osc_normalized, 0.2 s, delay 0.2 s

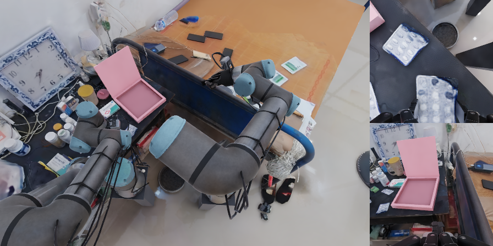R 438 -120 267, 26 72 -65, 86 -47 -18, 1. L 203 350 46, 1 0 -100, -98 -21 -1, 59. Camera -196 -50 1042, 47 1 -88, 6 -100 2

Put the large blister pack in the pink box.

[0.000, 0.000, 0.000, 0.000, 0.000, 0.000, 0.99, 0.290, -0.147, -0.003, -0.017, -0.072, -0.217, 0.56]
